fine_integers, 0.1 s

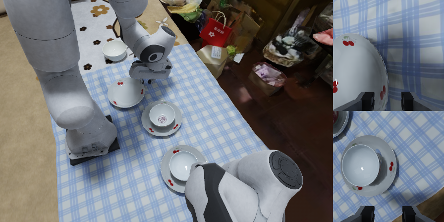R 329 25 167, -18 14 -97, 75 -63 -23, 31. L 278 581 65, -42 0 -91, 91 0 -42, 31. Camera 151 -3 774, 19 47 -86, 93 -37 0
32888,2518,16700,-26577,-12414,1526,3066,27777,58110,6518,-19767,-19816,4337,3073

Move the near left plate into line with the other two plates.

32869,2534,16711,-26575,-12404,1531,3028,27596,57858,6628,-19790,-19813,4365,2988
